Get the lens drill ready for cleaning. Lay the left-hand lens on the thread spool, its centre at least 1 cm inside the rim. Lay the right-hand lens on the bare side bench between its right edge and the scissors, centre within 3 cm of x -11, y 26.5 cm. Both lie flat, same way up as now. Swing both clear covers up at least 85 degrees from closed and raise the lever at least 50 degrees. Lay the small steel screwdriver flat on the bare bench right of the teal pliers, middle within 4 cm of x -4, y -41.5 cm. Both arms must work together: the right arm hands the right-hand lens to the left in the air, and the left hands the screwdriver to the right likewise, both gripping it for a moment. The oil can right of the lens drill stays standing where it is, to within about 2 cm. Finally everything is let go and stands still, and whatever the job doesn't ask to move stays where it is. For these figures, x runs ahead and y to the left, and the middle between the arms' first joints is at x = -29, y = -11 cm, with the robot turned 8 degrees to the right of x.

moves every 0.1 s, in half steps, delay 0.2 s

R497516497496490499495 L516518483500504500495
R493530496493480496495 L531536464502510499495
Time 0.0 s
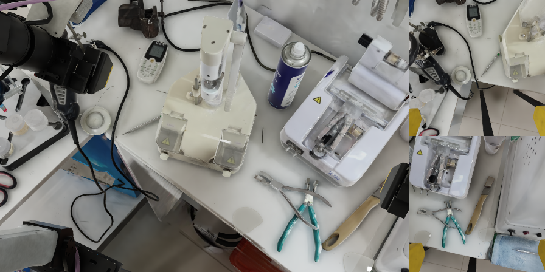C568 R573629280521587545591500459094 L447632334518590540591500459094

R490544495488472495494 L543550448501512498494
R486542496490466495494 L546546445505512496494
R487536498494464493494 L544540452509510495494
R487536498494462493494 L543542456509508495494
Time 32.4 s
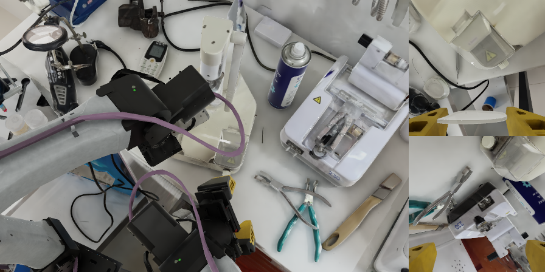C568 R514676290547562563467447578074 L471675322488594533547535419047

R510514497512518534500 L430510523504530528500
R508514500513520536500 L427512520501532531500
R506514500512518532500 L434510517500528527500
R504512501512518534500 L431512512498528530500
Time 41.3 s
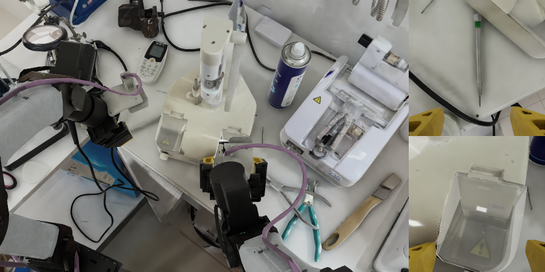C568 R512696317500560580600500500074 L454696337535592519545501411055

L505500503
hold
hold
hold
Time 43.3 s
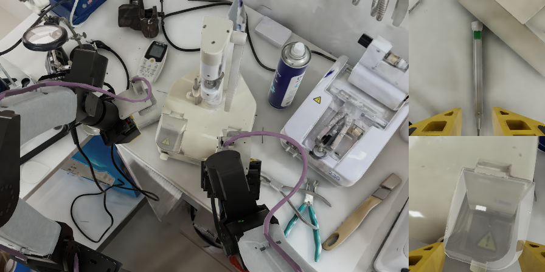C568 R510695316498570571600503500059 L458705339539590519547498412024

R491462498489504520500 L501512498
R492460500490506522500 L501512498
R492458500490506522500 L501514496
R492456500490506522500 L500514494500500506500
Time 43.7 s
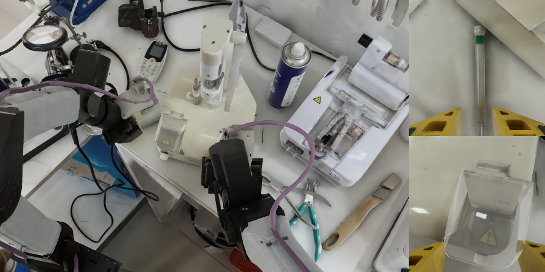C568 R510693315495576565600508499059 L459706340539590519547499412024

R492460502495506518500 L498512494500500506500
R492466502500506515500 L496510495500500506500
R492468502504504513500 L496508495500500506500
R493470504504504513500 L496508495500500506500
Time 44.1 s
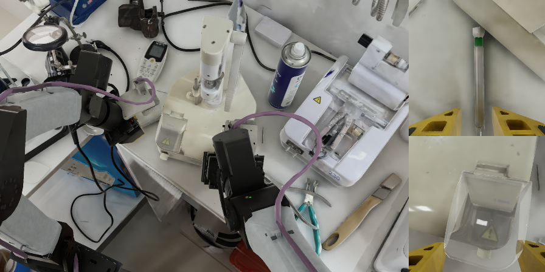C568 R510691315492580559599512497058 L460707340539590519547499412024

R493470504503504512500 L496508495500500506500
R493472504505502509500 L494508495
R493474504506500507500 L495506497
R495480504506498505500
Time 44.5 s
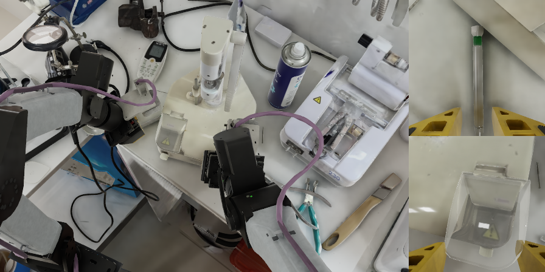C568 R510690315491580559599516494057 L460708339538591519547499412024

R495484506
R495490506
R497492505503496497500
R497494505503496497500
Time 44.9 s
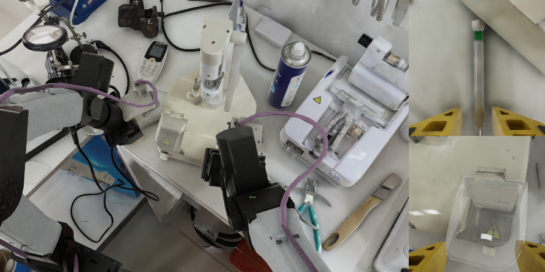C568 R510688315489580560598519492056 L459708339536591519547500412024

R499494504
R499494504
R499494504
R499494504
R499494504
R499494504
R499494504
R499494504
R499496504
R499496504
R499496504503498497514 L502500499500502500494
R499496504503498497510 L502502499500502500494
R499508490506508492505 L502502499500500500489
R501534468506516486500 L500502500500500500489
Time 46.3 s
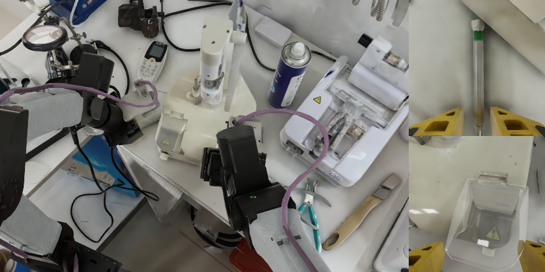C568 R509686316489578562599516497064 L459708339536591519547500412020

R500546452508518479500 L500502500500500500491
R505548444510522476500 L498502501500500500494
R528554454520528484500 L491474496500500500495
R553562461529536492500 L481446491500500500495
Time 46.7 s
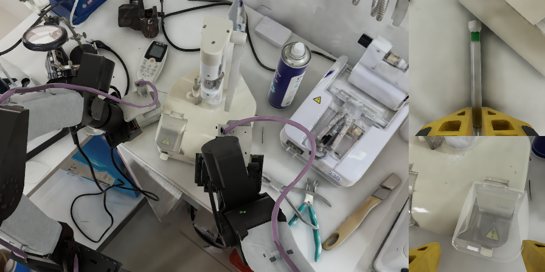C568 R508685313498573568600504499067 L459708339537591519547500411007

R569556480537540498500 L477424484497498497495
R568536505542540502500 L477406484496496493504
R550500529541536505500 L489412476489488484500
R537486535533530507500 L500426458481484477500
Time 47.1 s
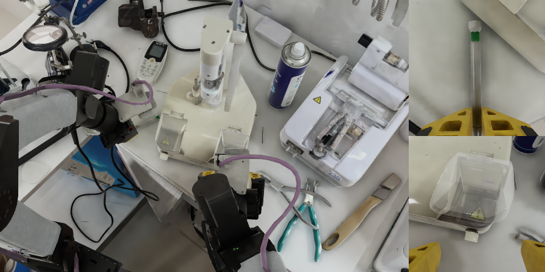C568 R512691308510562578600494492067 L457703337536592518547499412006

R536472531521526506500 L509438445472478469500
R536468529508520506500 L514440442466474464500
R535470534500516506500 L519440442466470462500
R535472535496512507500 L522438441465470460500
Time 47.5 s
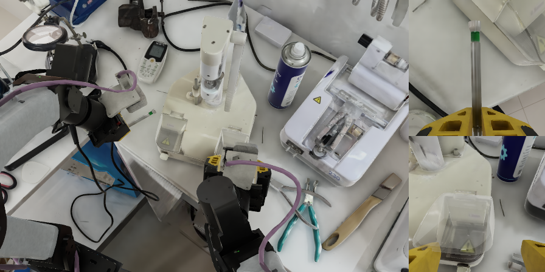C568 R515685314517547587598497483067 L456694332542589514553488416006

R535496540490510507500 L528440438467468458500
R533520542485506506500 L530446433465468458500
R527540542481504506500 L534454425462468457500
R523562537479502506500 L538456424462468457500
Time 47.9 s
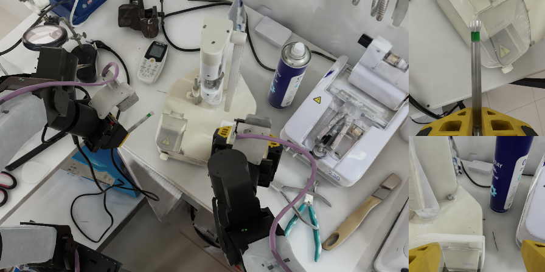C568 R519672324521540589598499478067 L458687325555583510561468428006

R513570517479502506500 L541458421462466457500
R513572509482504509500 L546458422462466457500
R505572480483504511500 L547462426465468460500
R498572451483506513500 L547466432466470462500
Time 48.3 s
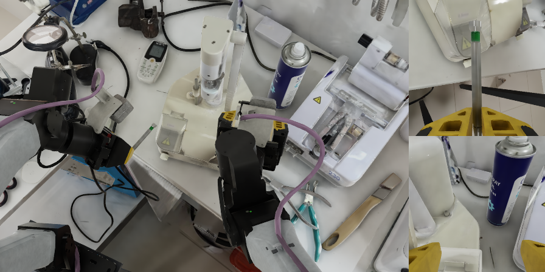C568 R521669329522540589598496478066 L462683314567574507564447444006

R494574437483506513500 L539470447470476467500
R486570417480506518500 L541468448471474465500
R479552408481506522500 L544468445468472463500
R477546421476506532500 L536472458476478469500
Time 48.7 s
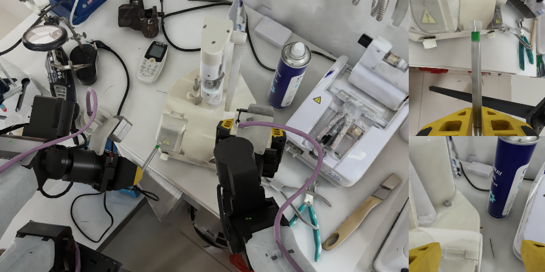C568 R520672325519543588598496481066 L468681303577564507561430463006

R478554433470504540500 L522472483483484478500
R474564447462502547500 L512476505490490486500
R465566452456498550500 L506484507495494491500
R456556457456496555500 L506484505500498492500
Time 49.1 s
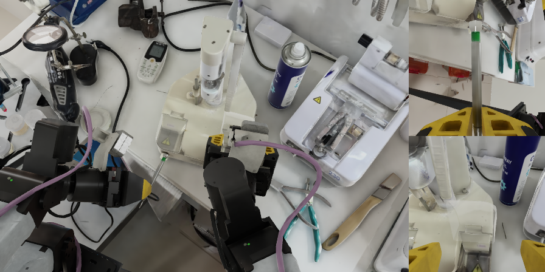C568 R514670316510548587598508485066 L473679296583555508556421476006

R453548460457496559500 L505486503502498493500
R452548458455494559500 L503488503502500493500
R452550456453494560500 L502490501
R454550455453494560500 L500494500
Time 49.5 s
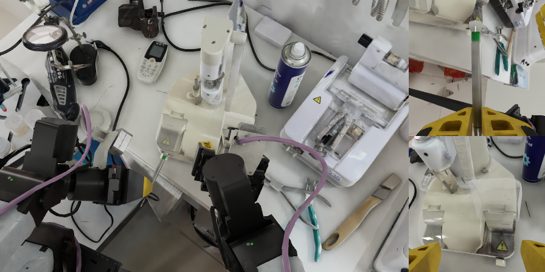C568 R506670313492558581596527490066 L473678296584554508554419478006

R451546454453496560500 L500496500
R449540455453496560500
R448536457452494558500
R448532459452494558500
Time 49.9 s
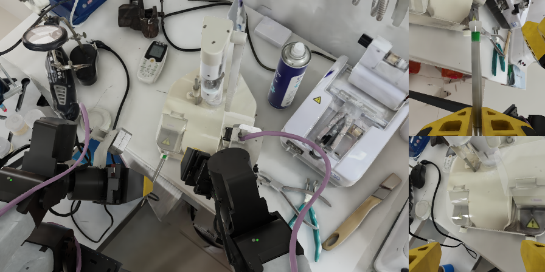C568 R499671309472564571588547493066 L473677296585552508553418478006

R450532458450494558500
R453534460450496556500
R457538460452496550500
R463540465454498543500
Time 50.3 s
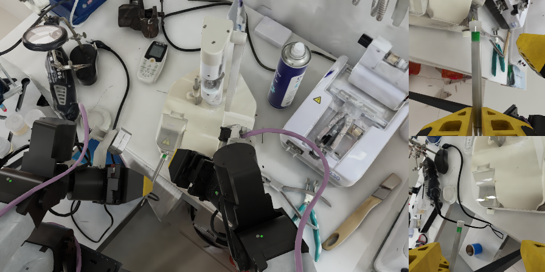C568 R492669306454563563577563493066 L473677296585552509553418477006

R474540474460502533500
R479538479462502528500
R482538482464504527500
R482536482464504527500
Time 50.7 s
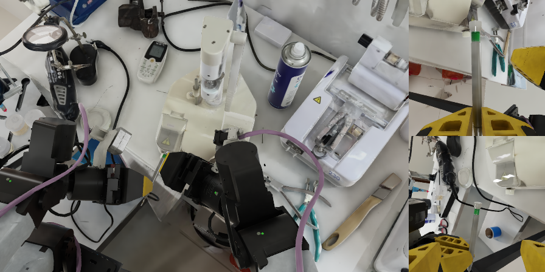C568 R487669303442560554567574490066 L473677296585552509553418477006

R482534482464504527500
R482536482464502527500
R487538483465504523500
R494542485468504518500
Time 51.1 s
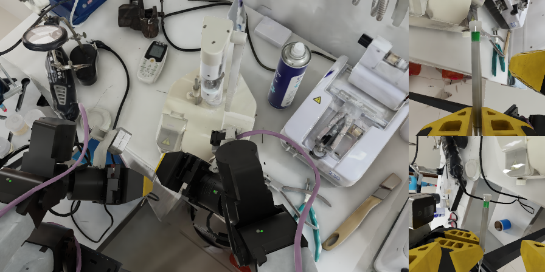C568 R484668302435557550561579488066 L473677296585552509553418477006

R498542486470506513500
R500544487472508510500
R502546487471508508500
R502548487471508508500
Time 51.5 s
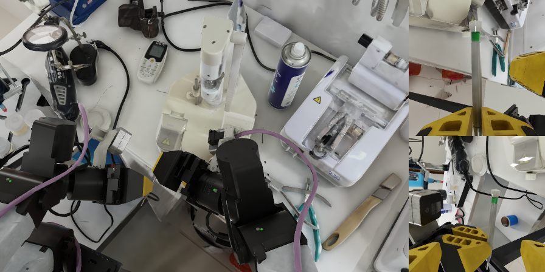C568 R483667302431555548557582488066 L473677296585552509553418477006

R504546484473506506500
R504534486478506504500
R502516491487504504500
R503508495492502502500
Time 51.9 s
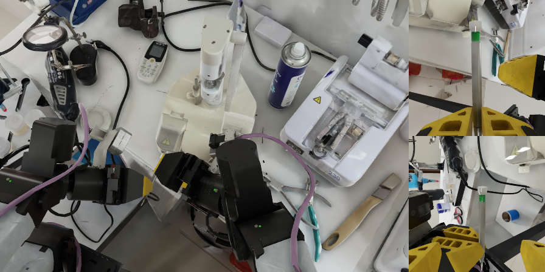C568 R483671301431557545554582480066 L473677296585552509553418477006

R503506495
R501506498
R501506496
R501504498
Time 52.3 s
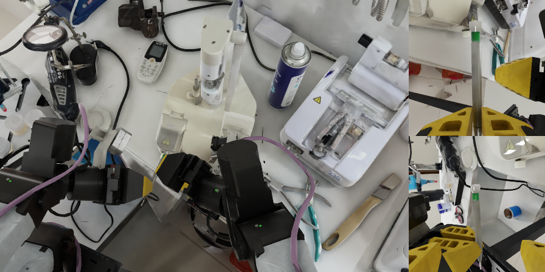C568 R483672300430557544552582476066 L473677296585552509553418477006

R501504498
hold
hold
hold
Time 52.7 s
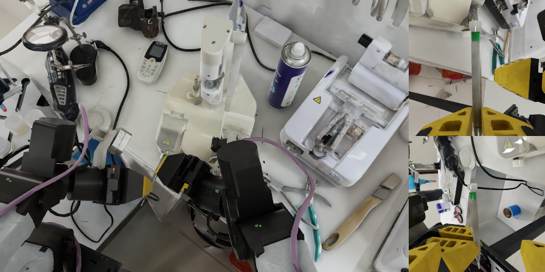C568 R483673300431558543553581475066 L473677296585552509553418477006

hold
R484504511502500499495
R472508517502500499495
R471506521504500499492
R471496527507502502492
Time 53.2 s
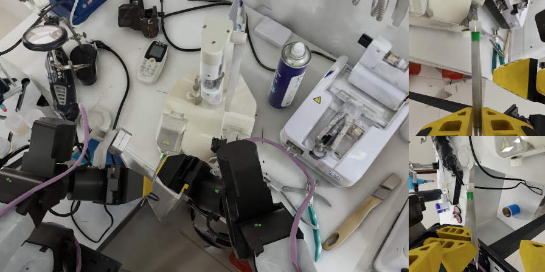C568 R483674300431559542553581474063 L473677296585552509553418477006

R475486535511504503492
R476482538514506504492
R479476535514506504492
R480474533514506504492
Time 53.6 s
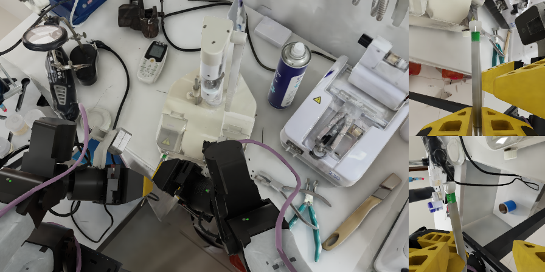C568 R479680300431562538555579472051 L473677296585552509553418477006

R480476533511504503492
R480478533511504503492
R480480531511504503492
R481482528511504503492
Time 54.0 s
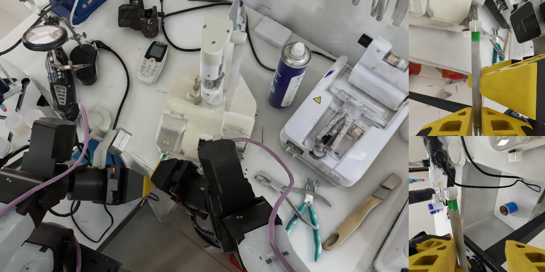C568 R477680302431561539555579473037 L473677296585552509553418477006

R485482525509504504492
R490482524509504502493
R494482521507506502500
R495484520506506500500
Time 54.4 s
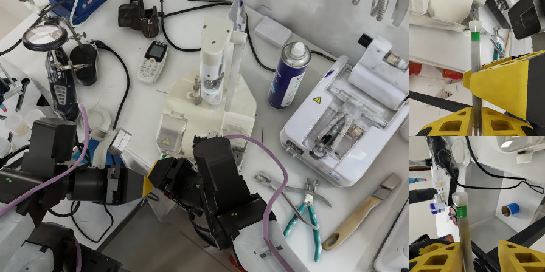C568 R475680303430560540554580475027 L473677296585553509553418477006

R495484520506506500500
R495484520506506500500
R496484516507504502500
R495484512505502503500
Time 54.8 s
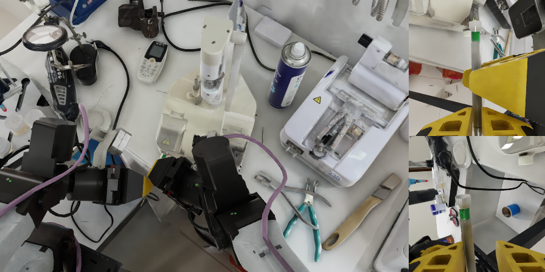C568 R475680304431560541554580475025 L473677296585553509553418477006

R496488507
R497490503
R498496501
hold
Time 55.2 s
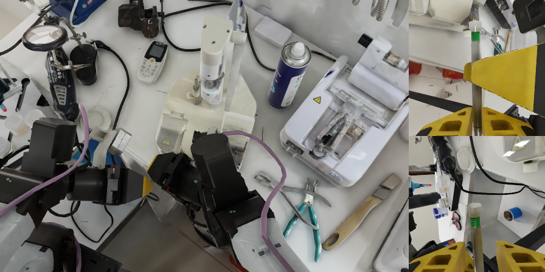C568 R475679306431558543553581475025 L473677296585553509553418477006

hold
R499500498500500500494
R499500498500500500494
R499500498500500500488
R499500498500500500490
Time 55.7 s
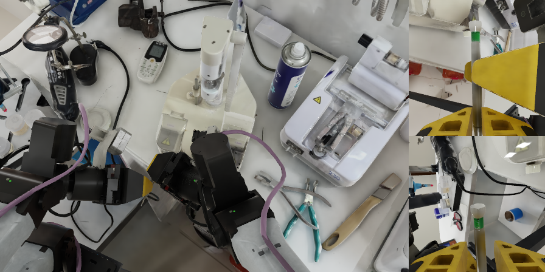C568 R475678306431558543553581476020 L473677296585552509553418477006

R501500498500500500492
R501500498500500500495
R501500498500500500495
R499500498500500500495
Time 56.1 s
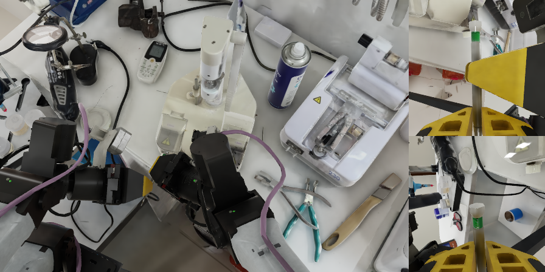C568 R475678306431558543553581476007 L473677296585552509553418477006

R502500499500500500495
R502500499498500501504
R499500498
R502502499
R502502499
L500500500500500500540
L500500500500500500540
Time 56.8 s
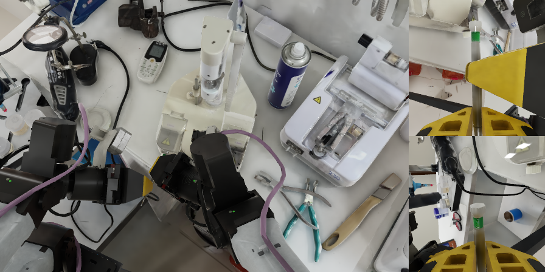C568 R475678306431558544553581476007 L473677296585552509553418477006

L500500500501500502533
L500500500501500502510
L501500502501500502505
R497500497
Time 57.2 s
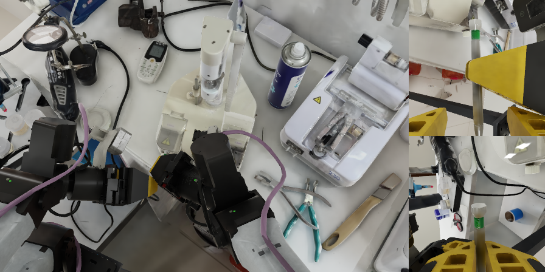C568 R475678306431558544553581475007 L473677296585552509553418477052

R497500497
R497500497
L478488502
L458474500
R528504490495504489500 L464480504510500507500
R558506483488512481500 L485496492516506512500
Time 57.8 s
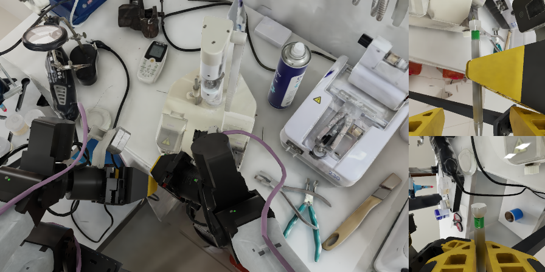C568 R475678306431558544553581475007 L472676298584553511554419477054

R566504483487514479500 L503510482516512512500
R582502482486518475500 L506516498520504517500
R591508482483522470500 L506526515523498522500
R583510484483520472500 L504530522521496521500
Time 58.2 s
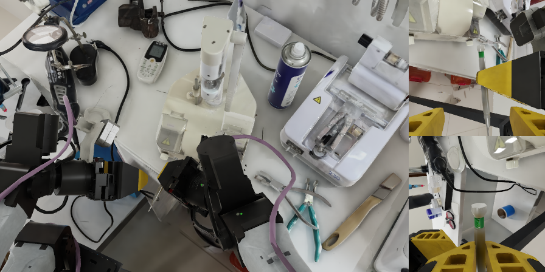C568 R481679302437565541558576469007 L469672299582555516557424468054

R589510482483520470500 L503534530524490524500
R594510479482520468500 L503534539526488526500
R586508481485520469500 L504530534526488524500
R589508478482520468500 L502528541528486523500
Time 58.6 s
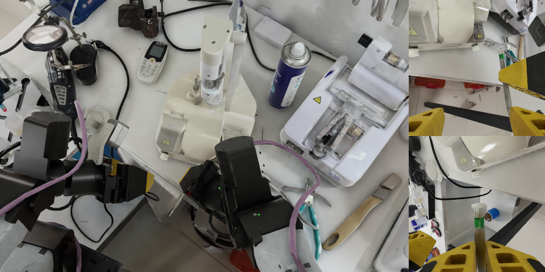C568 R493680299449576540563565457007 L472674301577560521563435458054

R593508475482520466500 L501530546532484524500
R587508477483520470500 L500528542529486521500
R592508473482520468500 L500526544531486522500
R596508472482520466500 L500524548534486523500
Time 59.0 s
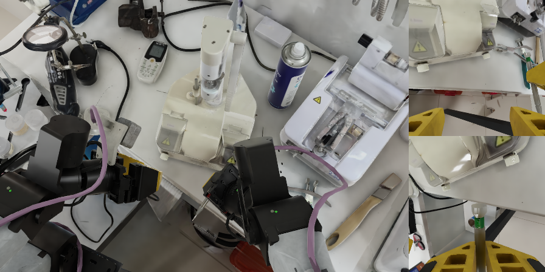C568 R505681296463585537567552447007 L474676304571564530569447450054

R587504477482518468500 L500524544530486523500
R592504473482520466500 L500526544532486524500
R597504469479520464500 L499524546536486523500
R589506470482520468500 L498520542533488520500
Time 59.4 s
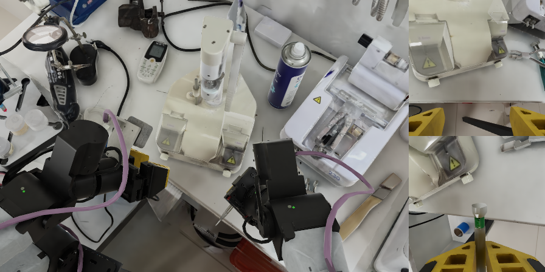C568 R515682294476591533568540439007 L476678308565566539574459446054

R593506469480520466500 L498518544535488521500
R596508465477520465500 L501516548540488524500
R589506470480518468500 L500516542536490523500
R595510468478518467500 L498514544538488522500
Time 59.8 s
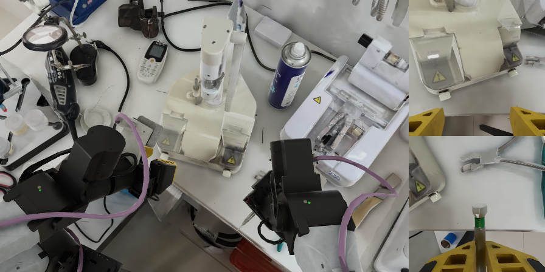C568 R528683290492596526566525429007 L479681312557565550578475442054

R598512463475520466500 L497512547540488524500
R588510468478518467500 L499508540539490520500
R590512467478516469500 L494506531529492512500
R596514465479514471500 L488500524521490506500
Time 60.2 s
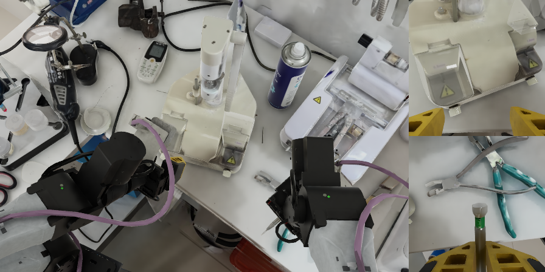C568 R538684287504598520563513423007 L481684316550564558580490441054

R587514468482514474500 L487498519514492504500
R587520468483510476500 L487504512510494505500
R587526468484508480500 L485508506508496506500
R577528471484506482500 L487510506506496507500
